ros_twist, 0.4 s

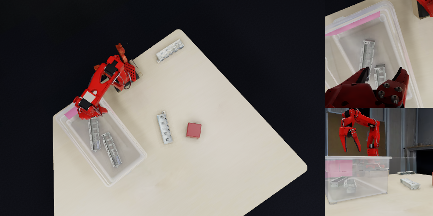R 74 -157 140, 3 -4 -100, 28 96 -3, 45. Camera 378 -87 1436, -15 10 -98, 56 83 0

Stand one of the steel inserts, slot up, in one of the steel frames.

twist: {linear: {x: 0.060, y: 0.085, z: -0.012}, angular: {x: 0.00, y: -0.01, z: 0.32}}
gripper: {position: 0.052}
